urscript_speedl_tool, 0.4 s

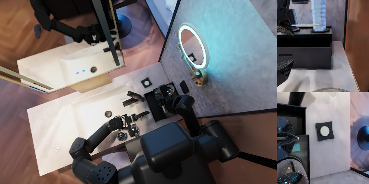R 158 1071 237, -18 86 48, 94 0 35, 8. L 76 1123 93, 86 37 34, -35 93 -14, 56. Camera 1207, 0 97 23, 100 0 0

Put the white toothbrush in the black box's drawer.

speedl(in_tool([0.016, -0.119, 0.038, 0.05, 0.21, -0.10]), a=5) # right
rq_move(255) # right
speedl(in_tool([0.000, 0.000, 0.000, 0.00, 0.00, 0.00]), a=5) # left
rq_move(105) # left
